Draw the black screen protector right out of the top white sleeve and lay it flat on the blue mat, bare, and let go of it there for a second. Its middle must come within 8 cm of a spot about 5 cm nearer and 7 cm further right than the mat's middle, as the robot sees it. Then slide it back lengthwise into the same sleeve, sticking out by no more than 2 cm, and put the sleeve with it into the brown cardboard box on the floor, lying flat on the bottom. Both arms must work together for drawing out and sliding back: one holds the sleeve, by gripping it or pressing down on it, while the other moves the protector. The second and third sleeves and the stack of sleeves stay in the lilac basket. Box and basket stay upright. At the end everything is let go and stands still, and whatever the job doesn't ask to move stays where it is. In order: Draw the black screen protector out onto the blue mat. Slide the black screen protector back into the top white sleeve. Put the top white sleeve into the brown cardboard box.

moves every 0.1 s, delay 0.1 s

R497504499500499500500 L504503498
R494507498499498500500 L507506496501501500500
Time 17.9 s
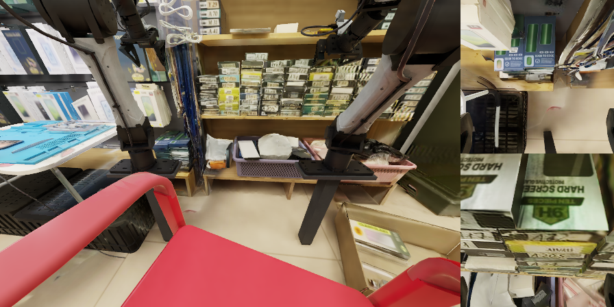C530 R591499421500557582600501500098 L422498424502589546600500495098

R486517496499494499490 L516514491502503500500
R479523495498491499490 L522517487504504500500
R470534492498487498474 L533523482506506499500
R464540491498485498479 L539528481508506499500
R457548489497482498467 L548536478509507499500
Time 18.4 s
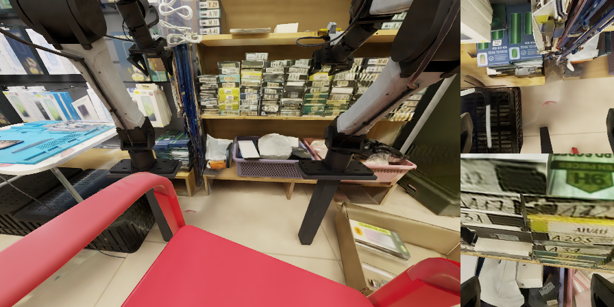C530 R584509419492560579600501509074 L432508417507589545599499486098

R453552488497480497478 L552540478510507498500
R453554489498480497468 L553542480510505498500
R453555490498480497478 L553542484511501497500
R458554496499479498470 L554543490511496497500
R460553502501479498481 L554543494510492496500
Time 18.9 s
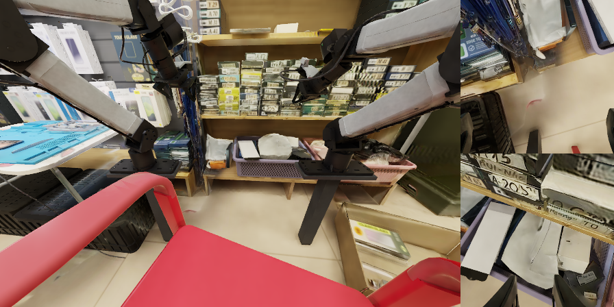C530 R564534411471567568592502538021 L456529402517587546593501464098

R465555511502476499484 L555543501510486495500
R464557516503472500494 L557544505510483494500
R470551524505471502500 L560547508509480493500
R472544530509469503500 L562547510510478492500
R477530532512472505500 L565545511510477490500
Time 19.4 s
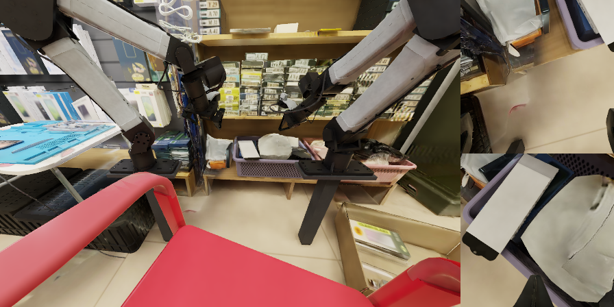C530 R553564412455576547577506563000 L479553396511587548594507467098

R481520532514474505500 L567545511509477490500
R484507527514479505500 L572542511509478489500
R486499525513483505500 L574540511509479488500
R489493517511489504500 L567540508508481490500
R492493509507493504500 L557539506507482493500
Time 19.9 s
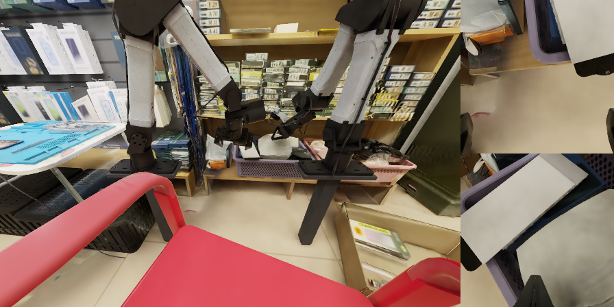C530 R548576421442571540559503581000 L508579396502584554599505489098

R495494504504495503500 L544532505506485495500
R496496501501496503500 L534527505505487497500
R496498500500497503500 L519518504505490499500
R496498500499498503500 L509512504504492502500
R497498500499498503500 L498506503504495504500
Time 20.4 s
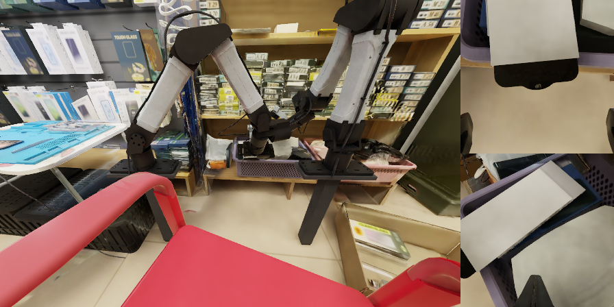C530 R548575422441569541557500582000 L524590396502583556600497501098

R497498500499498502500 L493503503503496505500
R497498500499498502500 L490501503503498505500
R497499500499498502500 L490502503503498505500
R497499500499498502500 L491501504503499505500
R497498500499498502500 L491501504503499505500
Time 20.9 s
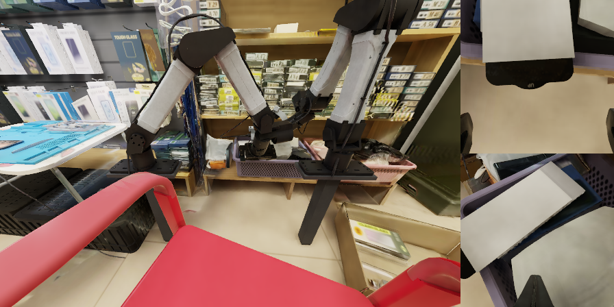C530 R548575422441569541557499582000 L526591396501583556600496504098

R497499500499498502500 L491501503503499505500
R497498500499498502500 L491501503503499505500
R497498500499498502500 L491501503503499505500
R497498500499498503500 L491501503503499505500
R497499500499498503500 L491501504503499505500
R497498500499499503500 L492502503503499505500
R497499500499499502500 L494502502502499504500
R497499499498498502500 L496501502502499503500
R497499499498498502500 L497501501
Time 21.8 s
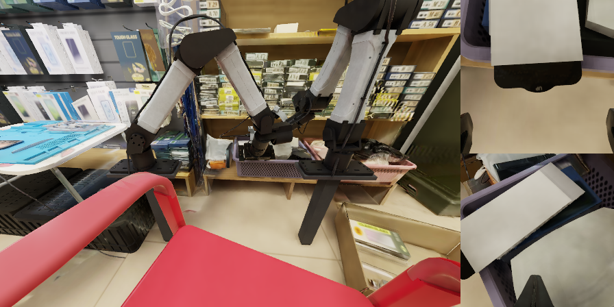C530 R548574422441569542557499582000 L524591397498582557600499505098

R497499499498498502500 L498500501
R497499499498498502500 L497501501
R497499498498499502500 L498501501
R497500498498499502500 L498501501
R497500498498499502500 L498501501
R497500498498498502500 L498501500
R497500498498498502500 L498501500
R497500498498498502500 L498501500
R497500498498499502500 L498501500
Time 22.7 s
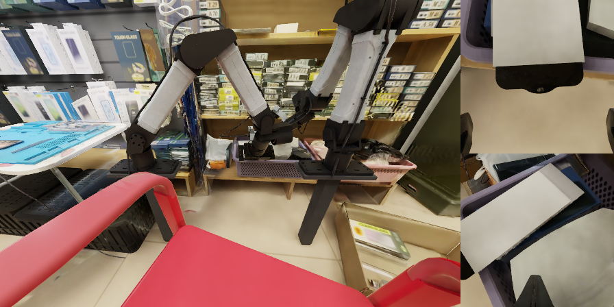C530 R548574422441569542557499582000 L524591397497581558600500505098

R497499498498499502500
R497500498498499502500
R497500498498499502500
R497500498498498502500
R497500498498499502500 L500503503
R497500499 L500505505
R498500499 L501509510500499500500
R498500499 L503510512
R498500499 L504508513500499499500
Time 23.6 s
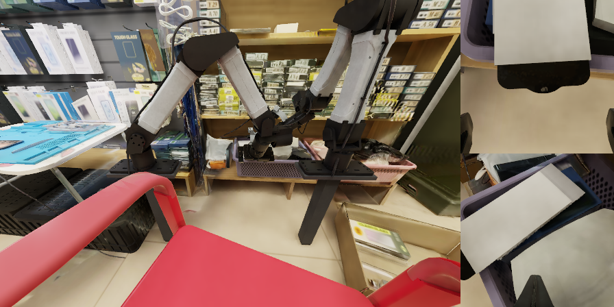C530 R547574422440569542557499582000 L523593397495581558600502505098

R498500499 L504505515
R498500499 L504502515
R498500498 L504502512
R499500498 L503502512
L503502512
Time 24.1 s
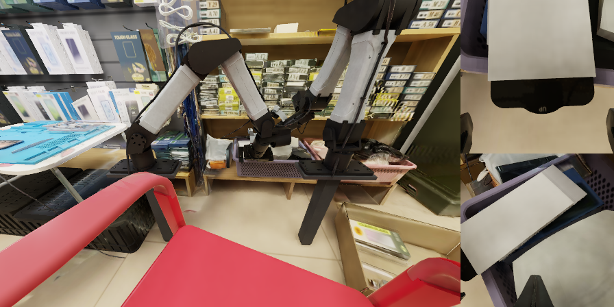C530 R547574422439568541556501583000 L523595401494581558600502507098

L502502512
L503502511
L503502510
L503502508
L503501506
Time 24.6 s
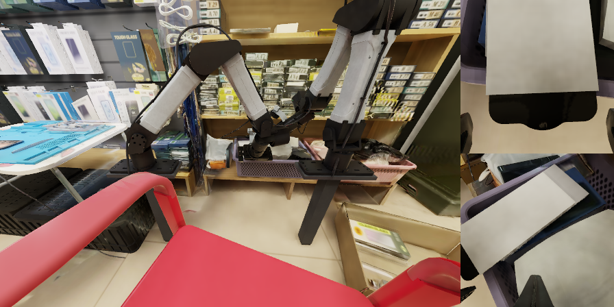C530 R547574422439568540556501583000 L523596403494581558600502506098

L503500505
L503500505
L503500505
L503500505
L503500505
L503500505
L502500504
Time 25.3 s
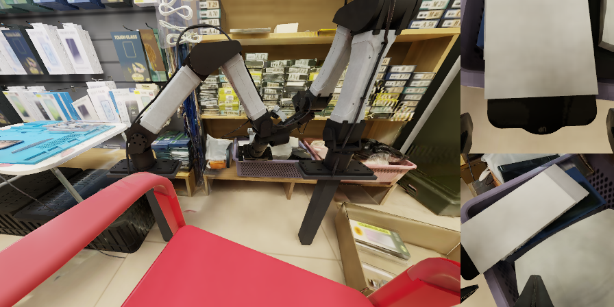C530 R547574421439568540556501583000 L524596404495581559600502506098

L502501502
L502501499
L502501498
L501501498
L501501498
L501501498
L501501498
L501501498
L501501498
L501501498
L501501498
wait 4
R500500500500500500505 L500501500499500499495
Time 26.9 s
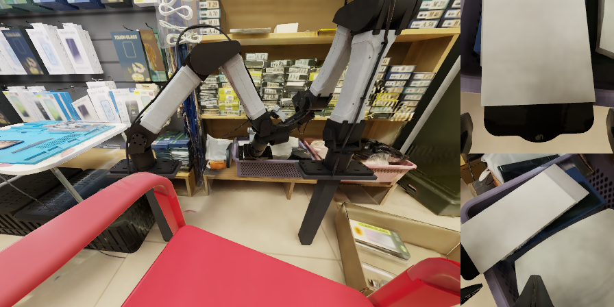C530 R547574421439568540556502583000 L524596405495581558600501506098

L500501501499499499495
L500501501499499500490
L499500501499499500491
L499500501500499500490
L497500501500499500490
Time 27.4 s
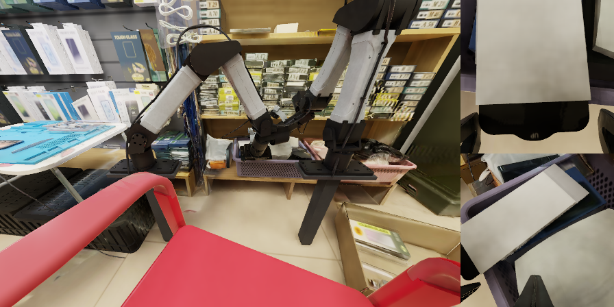C530 R547574421439568540556502583000 L525596405496582558600500506085

L497500501500499500490
L497500501500499500493
L497500501
L497500501
L497500501
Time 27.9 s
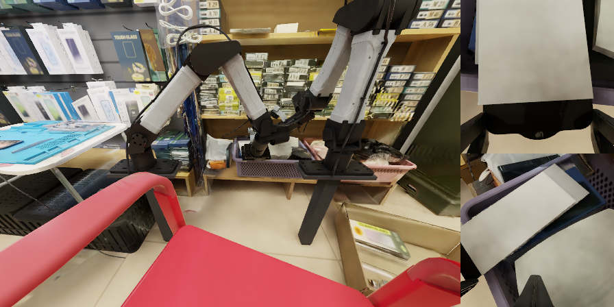C530 R547574421439568540556502583000 L525596405496582558600500506075

L498500501500500500495
L499500502500500500505
L500499501500503499500
L501498501501506499500
L498497499501512498500
L496495497501517498500
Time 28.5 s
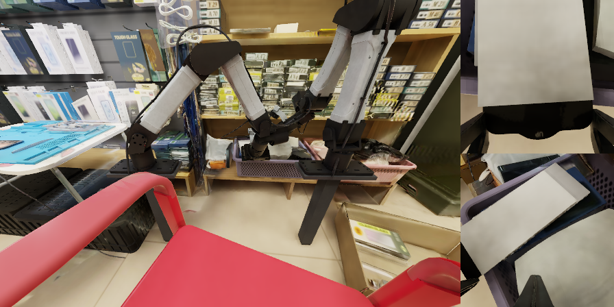C530 R547574421439568540556502583000 L524596405498581559600500503075

L492494495500519498500
L490494495500519498500
L489494495499516499500
L490495495499513499500
R492504500500497500500 L494495497499508500500
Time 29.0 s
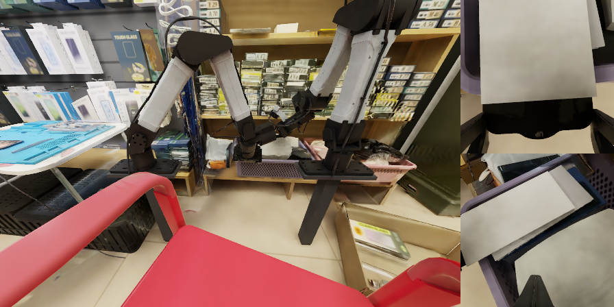C530 R547574421439568540556502583000 L517597403508581558599501484075

R485508499500494500500 L496496497499505500500
R473515498500490500500 L499495498499502500514
R463519497501487500500 L500495499500501499514
R468514499502489500500 L500494500500501499509
R468513501503489501500 L501492501503501498510
